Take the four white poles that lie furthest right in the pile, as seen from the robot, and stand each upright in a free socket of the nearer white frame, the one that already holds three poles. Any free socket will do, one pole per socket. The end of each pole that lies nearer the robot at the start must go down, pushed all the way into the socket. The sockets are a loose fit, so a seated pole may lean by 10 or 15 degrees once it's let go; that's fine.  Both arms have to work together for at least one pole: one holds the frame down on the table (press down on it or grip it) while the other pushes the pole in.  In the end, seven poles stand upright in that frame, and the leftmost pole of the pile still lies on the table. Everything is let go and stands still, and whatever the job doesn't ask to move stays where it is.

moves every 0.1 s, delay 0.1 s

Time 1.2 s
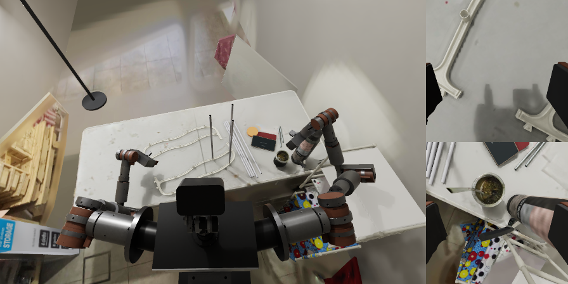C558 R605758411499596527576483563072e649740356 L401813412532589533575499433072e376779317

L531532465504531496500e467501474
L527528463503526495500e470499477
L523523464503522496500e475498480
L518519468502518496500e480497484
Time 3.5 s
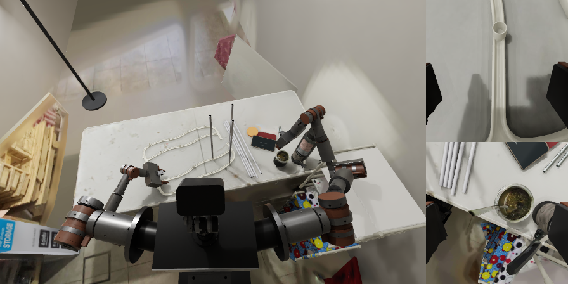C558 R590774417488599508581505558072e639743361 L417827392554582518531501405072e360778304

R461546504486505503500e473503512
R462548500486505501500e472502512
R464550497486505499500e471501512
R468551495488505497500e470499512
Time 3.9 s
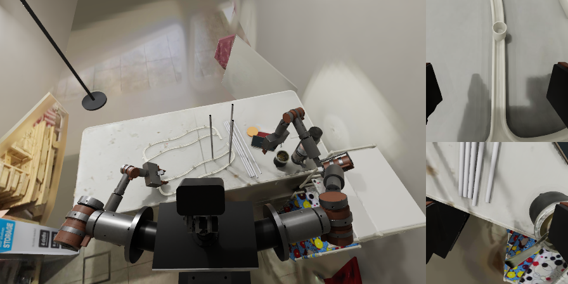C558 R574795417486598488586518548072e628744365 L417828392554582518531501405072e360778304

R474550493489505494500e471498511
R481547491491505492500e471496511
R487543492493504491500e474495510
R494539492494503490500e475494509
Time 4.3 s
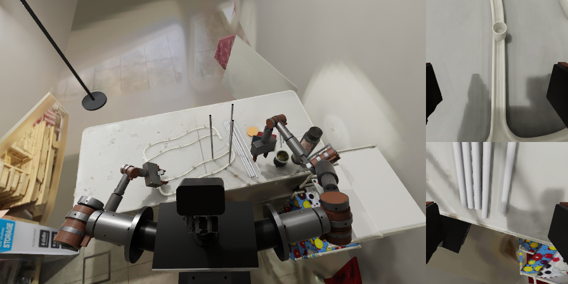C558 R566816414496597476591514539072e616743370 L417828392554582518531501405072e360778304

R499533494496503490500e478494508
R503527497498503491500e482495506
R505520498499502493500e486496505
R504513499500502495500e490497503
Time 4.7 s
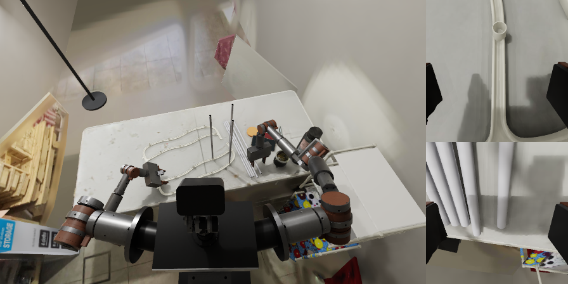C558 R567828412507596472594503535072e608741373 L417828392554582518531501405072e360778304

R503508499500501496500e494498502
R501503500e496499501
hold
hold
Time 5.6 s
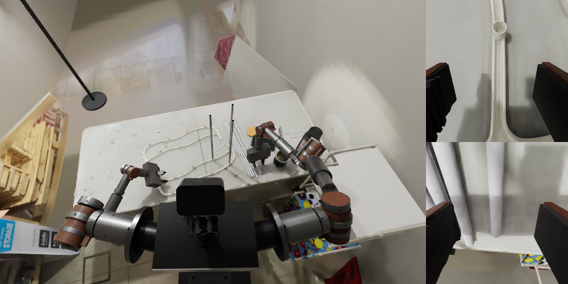C558 R568831413510596472594500534032e605740373 L417828392554582518531501405032e360778304

R498505500500500500495 L498504498
R499504500 L499504498
R500504500 L499505499
R500504500 L499505499
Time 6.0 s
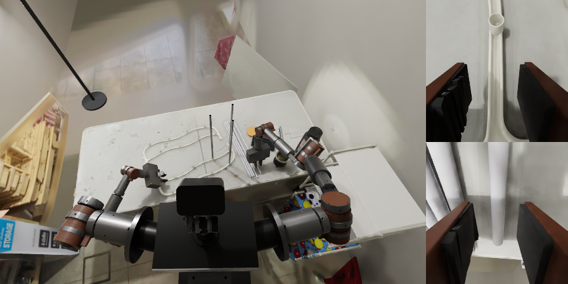C558 R567833413510596472594500534027e604741373 L416830391554582518530501405031e359778303

R500504500 L500504499
R500503500 L500504499
R500502500 L499504500
R500502500 L500503500
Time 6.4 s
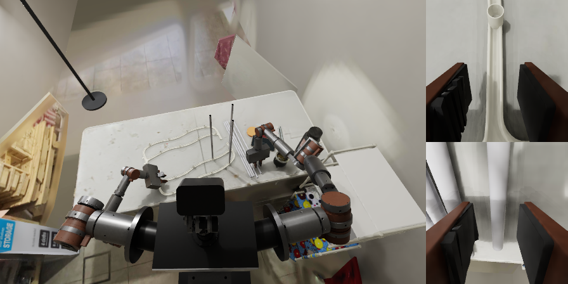C558 R567834413510596472594500534027e603741373 L416832391554583518530501405031e359778302

R500502500 L500503500
R500502499 L500503500
R500502499 L500502500
L500502500
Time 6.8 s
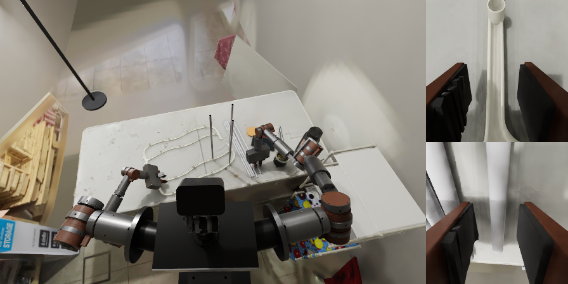C558 R567835413510596472594500534027e603741373 L416833391553583518531501405031e359778302

R500501500 L500503500
R500502500 L500503500
R500502500 L500502500
R500502500 L500502500
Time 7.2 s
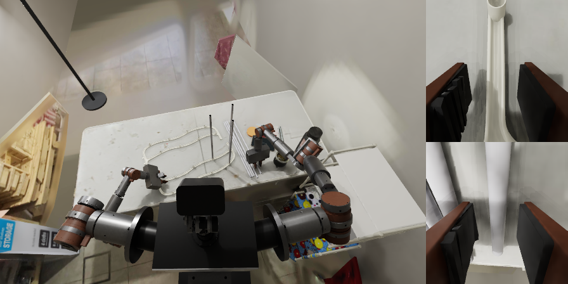C558 R567835413510596472594500534027e602741373 L416834391553583518531501405031e360778302

L500502500
R500501500 L500503500
R500502500 L500503500
hold
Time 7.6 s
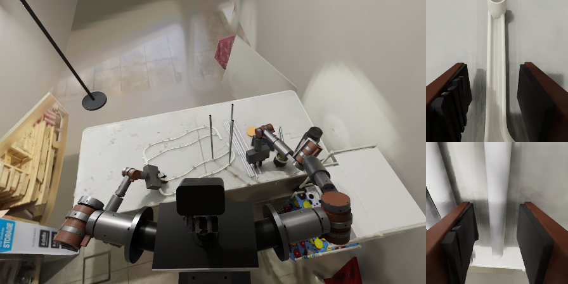C558 R567836413510596472594500534027e602741373 L416835391553583518531501405031e360778302

hold
hold
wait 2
R500500500500500500481 L500500499500500500478
R500500500500500500481 L500500500500500500478
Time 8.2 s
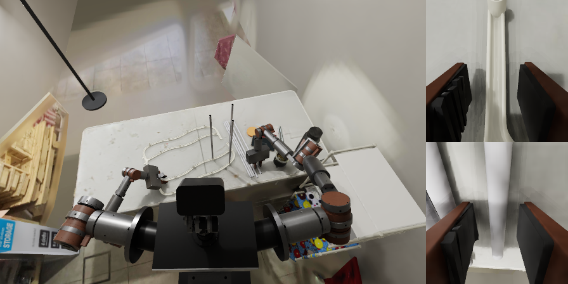C558 R567836413510596472594500534012e602741373 L416835391553583518531501405016e360778302

L500500500500500500494
L500500500500500500494
L500500500500500500495
hold
hold
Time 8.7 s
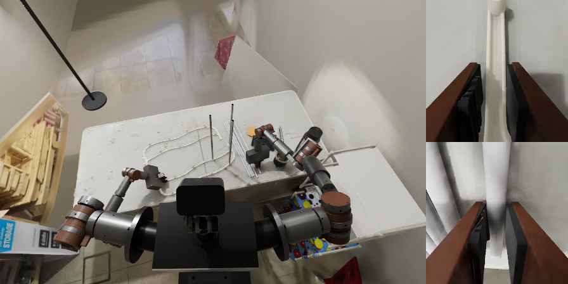C558 R567836413510596472594500534012e602741373 L416835391553583518531501405016e360778302

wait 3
R498494500501500500500
R495489499502500501500
R495487499503500501500
R497488498503500501500
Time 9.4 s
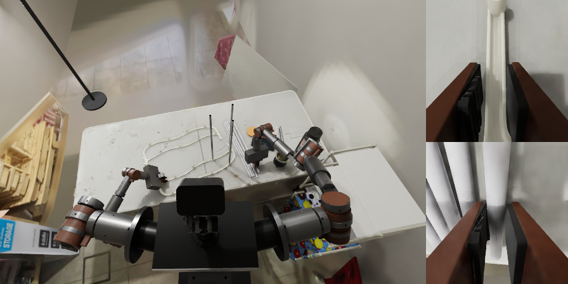C558 R565832413508596475594501534011e605742372 L416835391553583518531501405016e360778302

R493492498505500502500
R490495497507500502500
R489495495508500502500
R489495495508500503500
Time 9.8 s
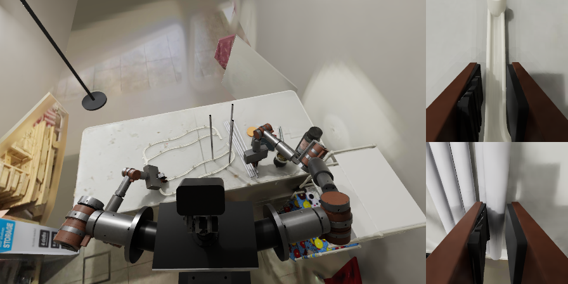C558 R560829411505599484594500534011e611744370 L416835391553583518531501405016e360778302

R492497496505499502500
R492497496505500502500
R489495497507500503500
R489495496508500503500
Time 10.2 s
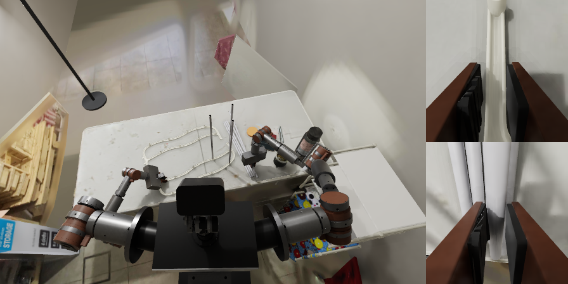C558 R556827410501600493594501534011e616746368 L416835391553583518531501405016e360778302

R489495495508500502500
R491496496506499502500
R491495496507499503500
R490494495510500503500
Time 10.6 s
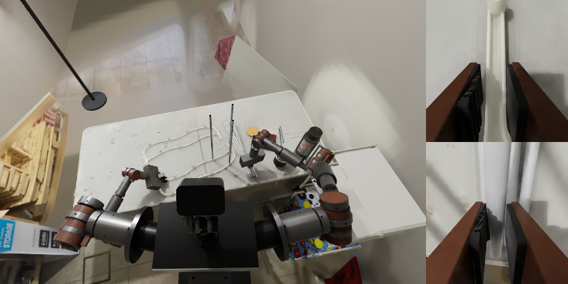C558 R551825408497600505594501534011e620747365 L416835391553583518531501405016e360778302

R490494493511500504500
R494496495507500503500
R499495494510500503500
R498492493515500505500
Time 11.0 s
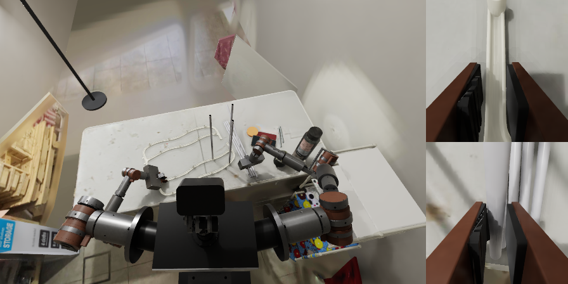C558 R548821406491597523594501534011e627749360 L416835391553583518531501405016e360778302

R500493489516499506500
R501492490517500506500
R501492489517500506500
R500492489517499506500
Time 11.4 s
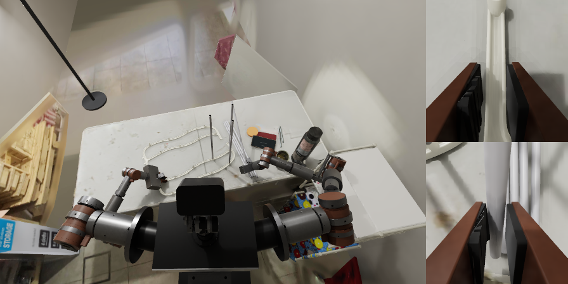C558 R548818403483588545594501534011e635752352 L416835391553583518531501405016e360778302

R500492489517500505500
R501493488517500506500
R500493488516499506500
R501493488516500505500e512509473
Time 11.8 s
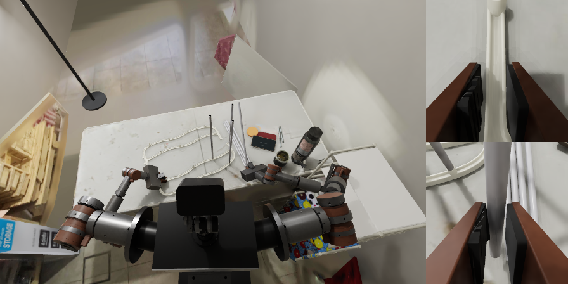C558 R548814400476571566594500534011e642756341 L416835391553583518531501405016e360778302

R500492488517500506500
R499492487517499506500
R500493488516500506500
R500494488515500506500
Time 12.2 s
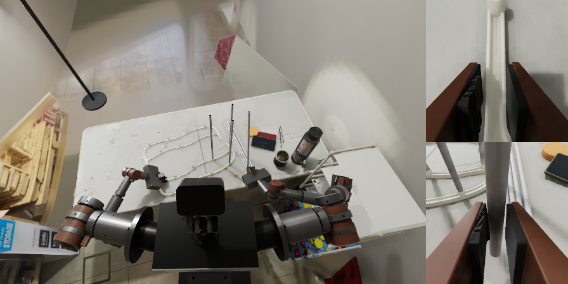C558 R548809396471549582594500534011e646760329 L416835391553583518530501405016e360778302

R500496489512500504500e502507478
R500498491509500503500e500504486
R499497496505500501500
R500501498
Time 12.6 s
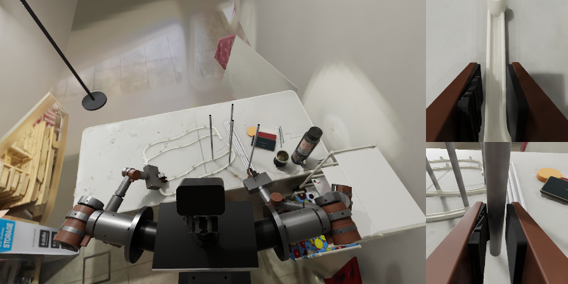C558 R548808393468535588594500534011e646763321 L416835391553583518530501405016e360778302

hold
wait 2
R494502499499498501500e498500502
R475508497498495503500e488505508
R450515494497492505500e473510517
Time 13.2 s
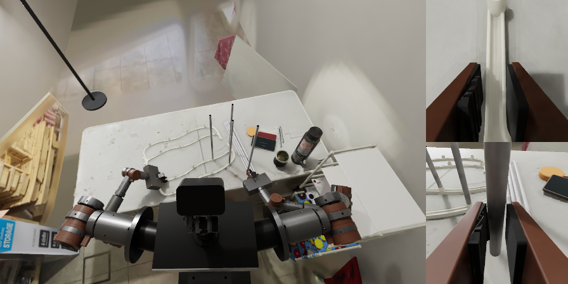C558 R544810392465536586593502537011e642765323 L416835391553583518530501405015e360778302

R424518490495488507500e458513526
R403517486495483508500e446512534
R389513480496480508500e435507540
R382506473497477507500e427500544
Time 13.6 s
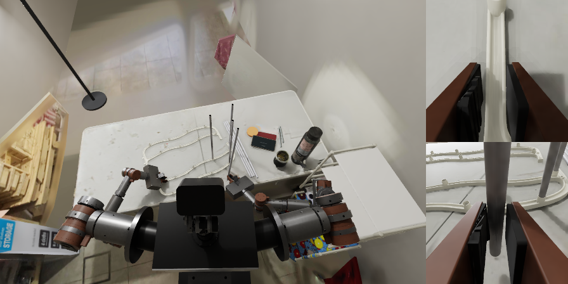C558 R506818385443538573581515556011e622767334 L416835391553583518530501405015e360778302

R382500469499474505500e422490546
R389495469502474503500e419480545
R399491473505474500500e419470541
R412488478507476498500e423463535
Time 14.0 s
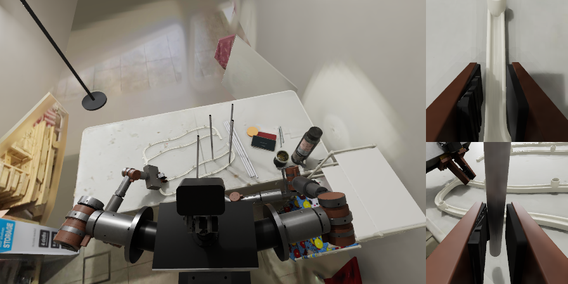C558 R460819371418535545553518583011e591761351 L416835391553583518530501405015e360778302

R426485487508479497500e430459527
R439483494510482496500e439459519
R454483501510487497500e451463512
R467485502508491498500e464471507
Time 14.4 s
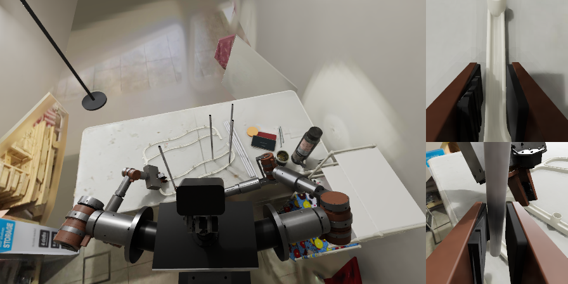C558 R434813368410535527531505595011e566747360 L416835391553583518530501405015e360778302

R480490502505494498500e479482503
R492495501502498499500e492493501
R499499501
hold
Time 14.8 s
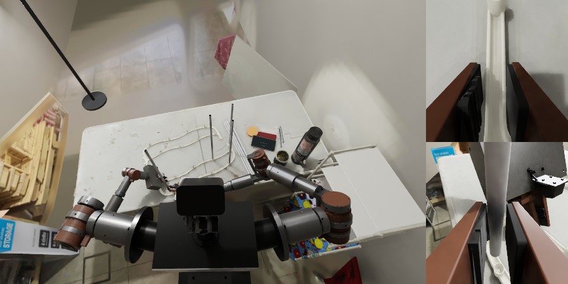C558 R428810368409535524526501597011e558741361 L416835391553583518530501405015e360778302

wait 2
R501500501
R502500501
R503501501
R503501501e508507499
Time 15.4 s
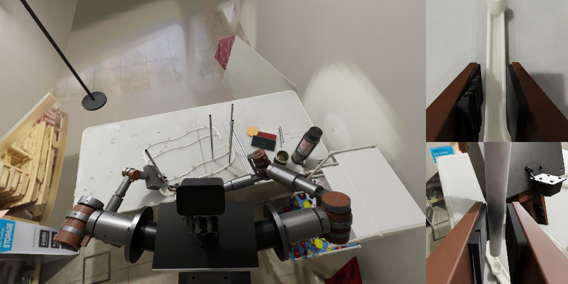C558 R429811368410535524526500597011e559741361 L416835391553583518530501405015e360778302

R502500501e508508498
R501502500
R500502500
R500503499
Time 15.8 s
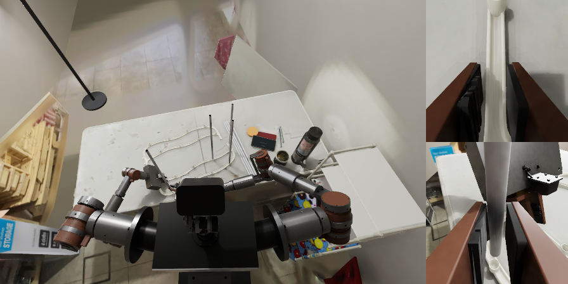C558 R430811368410535524526500597011e561743361 L416835391553583518530501405015e360778302

R500502500
R500502500
R499502500e504509494
R499503499e505510494
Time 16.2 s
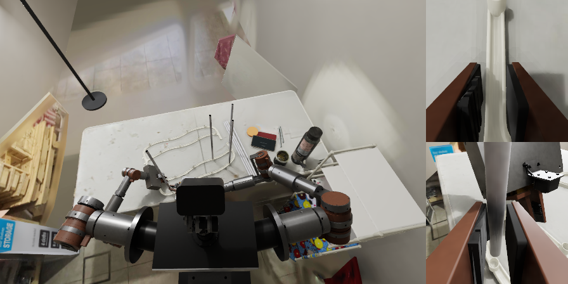C558 R429811368409535524525499597011e561745360 L416835391553583518530501405015e360778302

R501504500
R500503499
R500502499
R500502500
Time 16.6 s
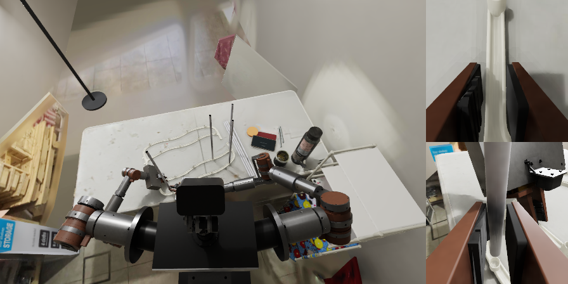C558 R430813368410535524526500597011e562747358 L416835391553583518530501405015e360778302

hold
hold
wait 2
R500504499
R500507499
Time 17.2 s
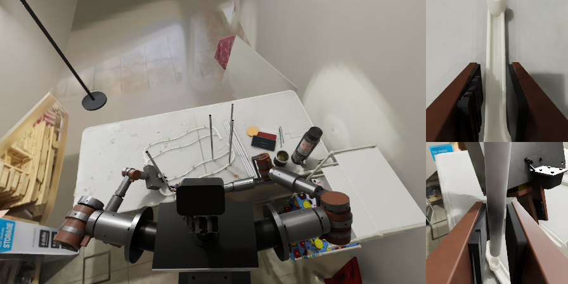C558 R430814368410535524526500597011e562748357 L416835391553583518530501405015e360778302

R500508499
R501508500
R501507500
R500506499
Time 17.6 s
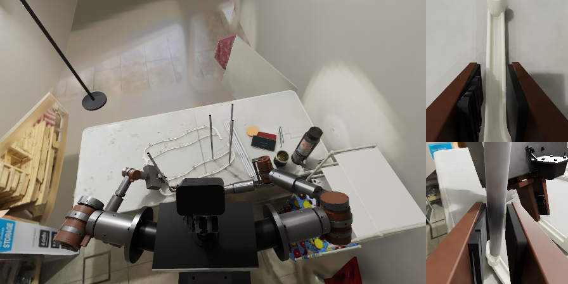C558 R430817368410535524526500597011e562751355 L416835391553583518530501405015e360778302

R500505499e503510491
R500504500e504509492
R501504500
R501504500
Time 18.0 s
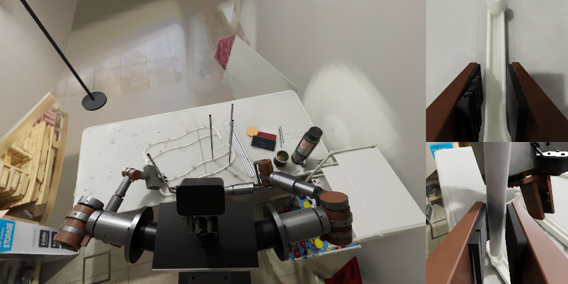C558 R429818368409535524526500597011e563753352 L416835391553583518530501405015e360778302

R500504500
R500504500
R500503500
hold
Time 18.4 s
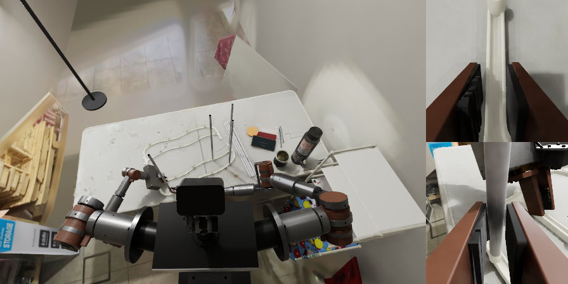C558 R430820368409535524526500597011e563755350 L416835391553583518530501405015e360778302

R500502500
R500502499
R500502500
R500503500
